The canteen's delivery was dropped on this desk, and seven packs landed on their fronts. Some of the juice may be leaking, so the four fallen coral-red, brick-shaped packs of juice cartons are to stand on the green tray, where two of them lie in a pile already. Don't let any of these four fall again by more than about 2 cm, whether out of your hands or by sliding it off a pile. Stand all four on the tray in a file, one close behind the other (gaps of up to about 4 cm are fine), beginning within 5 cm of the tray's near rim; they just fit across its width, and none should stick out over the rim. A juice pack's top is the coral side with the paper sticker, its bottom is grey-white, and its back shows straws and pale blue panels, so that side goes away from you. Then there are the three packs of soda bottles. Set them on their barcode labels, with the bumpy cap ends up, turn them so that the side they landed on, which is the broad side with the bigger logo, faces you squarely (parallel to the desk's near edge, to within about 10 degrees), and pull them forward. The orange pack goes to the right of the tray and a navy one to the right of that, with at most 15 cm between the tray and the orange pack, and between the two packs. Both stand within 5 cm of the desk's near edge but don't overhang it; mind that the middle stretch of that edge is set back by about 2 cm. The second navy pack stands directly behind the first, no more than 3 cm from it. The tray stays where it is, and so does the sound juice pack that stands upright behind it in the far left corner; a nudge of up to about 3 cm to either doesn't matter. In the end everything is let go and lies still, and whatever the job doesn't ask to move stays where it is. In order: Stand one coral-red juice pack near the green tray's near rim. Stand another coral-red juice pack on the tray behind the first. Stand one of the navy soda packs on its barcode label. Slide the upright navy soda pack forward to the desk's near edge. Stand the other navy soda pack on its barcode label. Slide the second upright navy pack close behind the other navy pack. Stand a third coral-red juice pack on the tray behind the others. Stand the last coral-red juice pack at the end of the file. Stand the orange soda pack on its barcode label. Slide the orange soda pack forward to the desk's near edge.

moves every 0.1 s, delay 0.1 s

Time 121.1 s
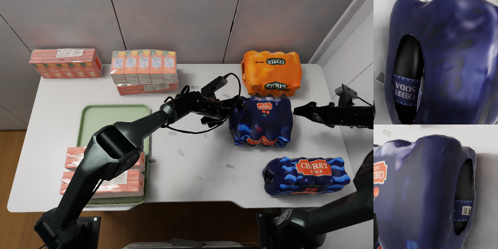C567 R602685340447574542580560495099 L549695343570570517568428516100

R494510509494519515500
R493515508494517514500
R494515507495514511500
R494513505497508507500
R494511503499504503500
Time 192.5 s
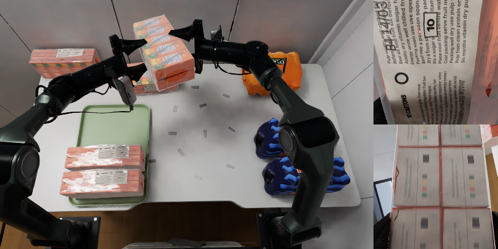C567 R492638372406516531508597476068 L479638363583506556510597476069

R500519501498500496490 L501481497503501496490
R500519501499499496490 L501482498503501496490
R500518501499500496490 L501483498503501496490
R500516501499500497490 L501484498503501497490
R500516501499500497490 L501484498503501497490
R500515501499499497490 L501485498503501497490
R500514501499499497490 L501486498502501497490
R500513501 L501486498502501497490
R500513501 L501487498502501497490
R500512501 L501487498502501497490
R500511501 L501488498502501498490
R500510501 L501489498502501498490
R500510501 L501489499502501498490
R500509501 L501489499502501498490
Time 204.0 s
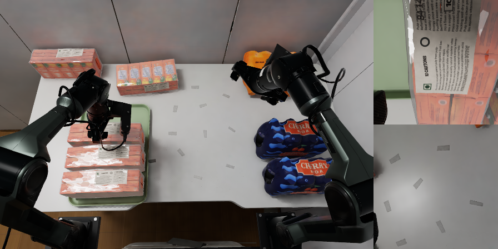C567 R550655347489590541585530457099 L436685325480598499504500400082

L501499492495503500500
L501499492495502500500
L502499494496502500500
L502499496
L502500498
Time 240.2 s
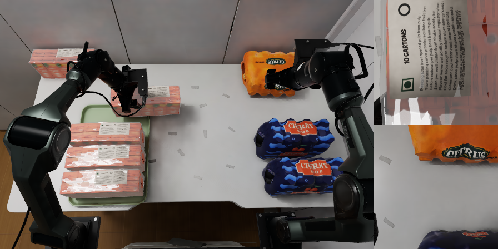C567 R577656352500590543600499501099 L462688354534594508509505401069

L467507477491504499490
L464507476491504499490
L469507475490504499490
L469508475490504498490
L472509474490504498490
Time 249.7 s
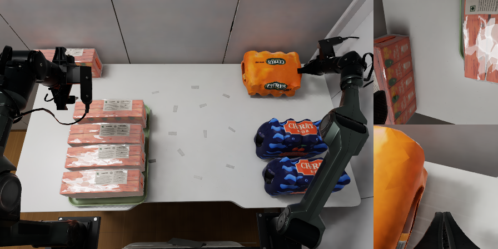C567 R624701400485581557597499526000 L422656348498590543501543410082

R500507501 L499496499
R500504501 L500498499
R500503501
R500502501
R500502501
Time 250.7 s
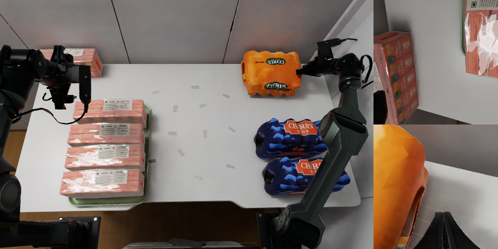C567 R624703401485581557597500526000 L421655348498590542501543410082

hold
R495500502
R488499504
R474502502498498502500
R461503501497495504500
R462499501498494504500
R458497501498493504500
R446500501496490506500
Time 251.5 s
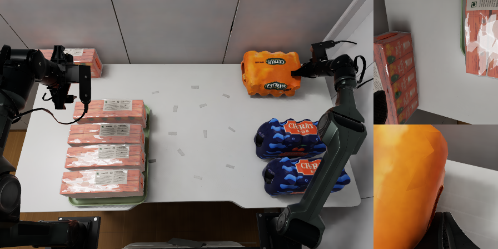C567 R619705400483581556597502526000 L422655348498590542501543410082

R444500501496489506500
R436500500496487506500
R427501499495485505500
R421501499496484505500
R429502499496485504500
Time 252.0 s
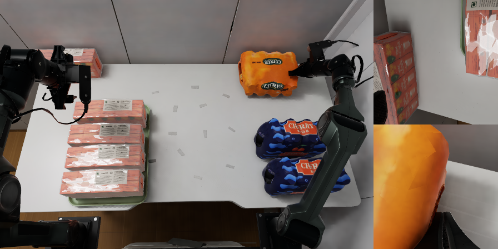C567 R613704400481581555595503530000 L422655348498590542501543410082

R429502498496486504500
R430503496496486504500
R430504494495486504500
R430504493495485504500
R431504492495486504500
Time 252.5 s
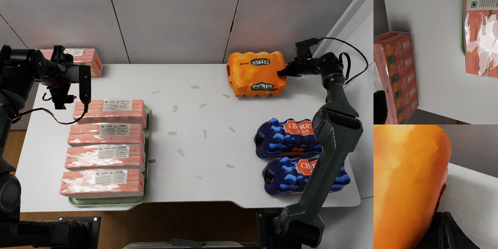C567 R602704400477581553593503537000 L421655348498590542501543410082

R434504492496486504500
R442504492496488504500
R446504492495488504500
R449504491495489504500
R450504491495489504500
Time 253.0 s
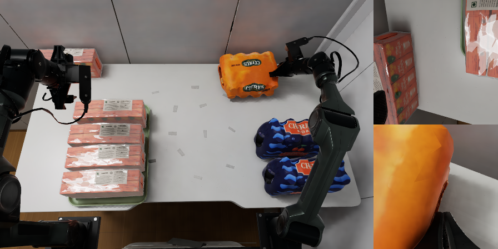C567 R595704400474581552591503541000 L421655348498590542501543410082

R449505490495489504500
R447505490495489504500
R446505489494488504500
R447505489494488504500
R450505489494489504500
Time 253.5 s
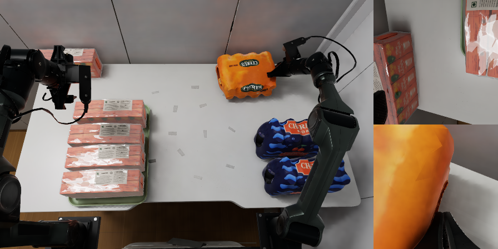C567 R592704400473581552590502543000 L421655348498590542501543410082

R453506489494490504500
R455506489494490504500
R456505489494490504500
R456505489494490504500
R456505489494490504500
R456505489494490504500
R456505489494490504500
R453504492495490504500
R449503495495490504500
R439503493495488504500
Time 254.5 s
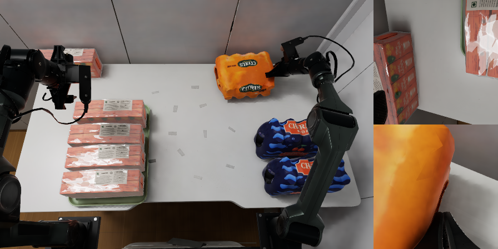C567 R591704400473581552590503543000 L421655348498590542501543410082

R431503491495486504500
R426504488495485504500
R423505486494484504500
R424505483494484503500
R425505482494484503500
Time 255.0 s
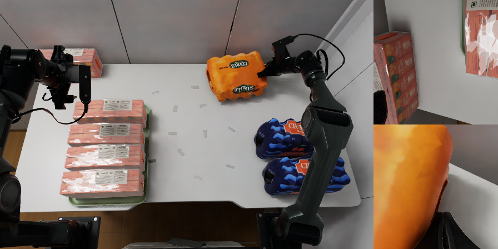C567 R580703400469581550587503549000 L421655348498590542501543410082

R428505480494484503500
R430504480495485503500
R441504482495487503500
R443503482495487503500
R445503482495488503500
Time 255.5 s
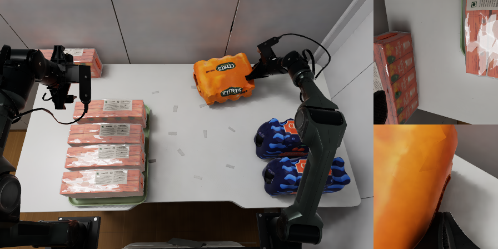C567 R568704397465581546582503556000 L421655348498590542501543410082

R446503481495488503500
R450503482495489503500
R450503482495489503500
R450503481494489503500
R451503481494489503500
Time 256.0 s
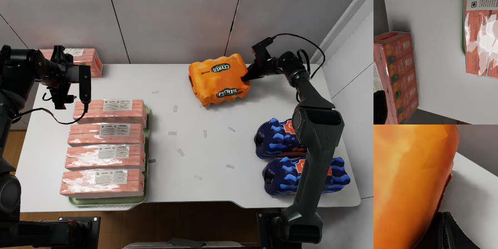C567 R564704396464581546581503559000 L421655348498590542501543410082

R451503481494489503500
R450503480494488503500
R450503479494488503500
R453503480494489503500
R456504480494490503500
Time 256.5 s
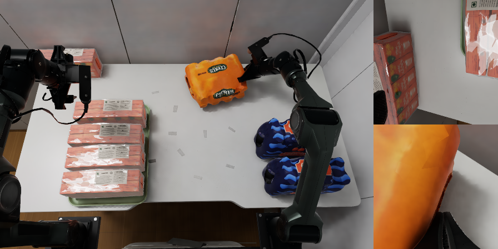C567 R560704395463581545579503561000 L421655348498590542501543410082

R458503481494490503500
R460503482494491503500
R461503482494491503500
R461503482494491503500
R461503482494491503500
R461503482494491503500
R461503482495491503500
R475499488496493502500
R488495493498495501500
R491495494498495501500
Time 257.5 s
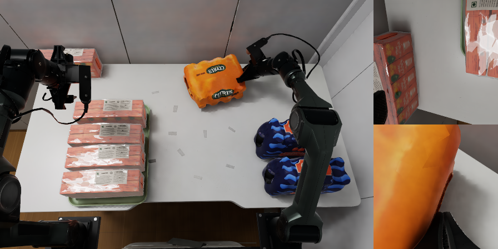C567 R560704395463581545579503561000 L421655348498590542501543410082

R500492498499497501500
R507490502500499500500
R513489505501501500500
R515490507502502499500
R518483505
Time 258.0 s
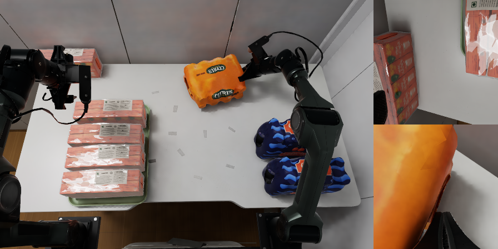C567 R562701396462581545579503562000 L421655348498590543501543410082

R518476504
R512480502
R506488500
R501495498
R499497498
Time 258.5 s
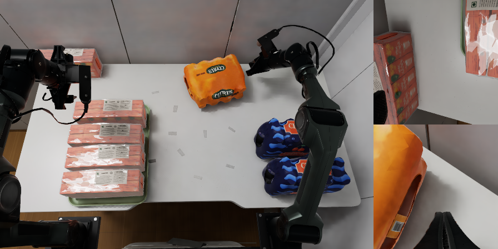C567 R567696398463581546580502561000 L421655348498590542501543410082

R499497498
R499497498
R499497499
R499497500
R499497500
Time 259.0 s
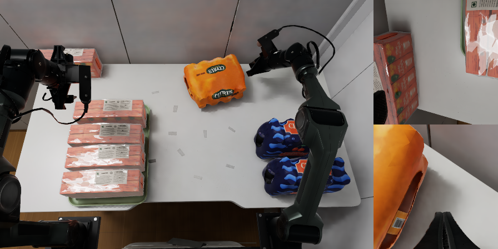C567 R567696397463581545579502561000 L421655348498590543501543410082

R499498500
R499498500
R499498500
R499498500
hold
hold
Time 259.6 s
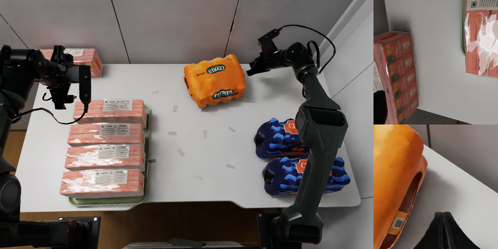C567 R568695397463581545579502561000 L421655348498590543501543410082

hold
hold
R497498497498503507540 L510505501498495494517
R496496495495507514540 L520511503495489489517
R494494493493509520540 L529515504492485484509
R494495492491511522540 L534519504490483482500
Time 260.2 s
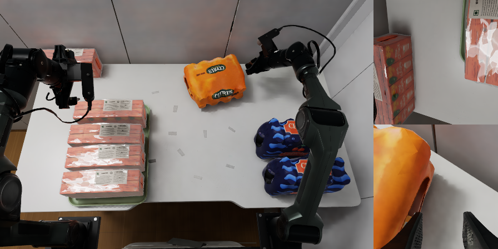C567 R564693396455578544581515556051 L427657349502592540515539409099

R497495491490512523540 L535520504489482482500
R497495491490511523540 L535520504489482482500
R497494492490511523523 L535519505489482482500
R497493493490510523509 L536518505489482482500
R498493494489510523500 L537517506489482482500
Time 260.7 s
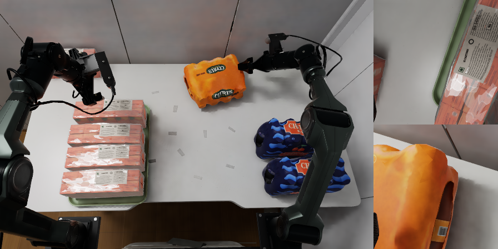C567 R562689394440568542580545540098 L440663352515594531545522413099

R498494494489510523500 L537516506489482482500
R498497495488509523500 L537516507489482482500
R498499496488509524500 L537515507488482483500
R496506496487508524500 L538514508488482483500
R493510497488508524500 L538513509488482483500
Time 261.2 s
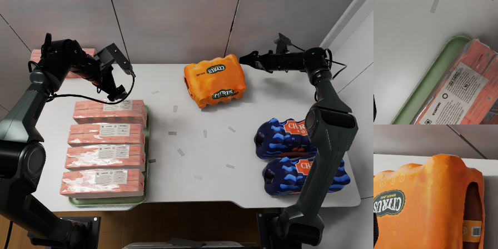C567 R560686393427555541567571523099 L454669356529592525567499426099

R490522496491506517500 L538513509488482483500
R488531495494504510500 L538512510488482484500
R493526496497502505500 L538512510487482484500
R497518499 L538511512487481484500
R499509501 L538510512487481484500
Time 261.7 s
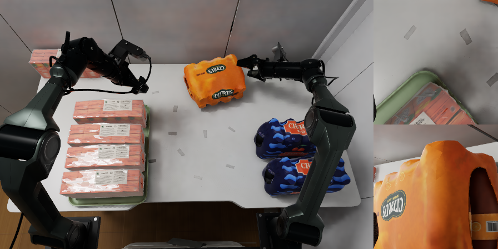C567 R558692391423549541559579515099 L467673359541589520580476445099

R499507501 L538510512487481485500
R499507500 L539509513488482485500
R499507500 L539509514488482485500
R500506500 L539509515488481485500
R500505500 L539509515487481485500
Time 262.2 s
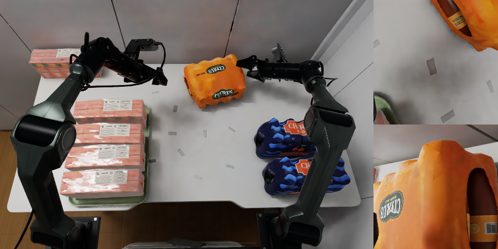C567 R558693392423549542559580515099 L482676364553583518583453471099

R500503499 L540511515487481485500
L541511515486481485500
L541514515487482486500
L542517516487482486500
L531513512491487490500
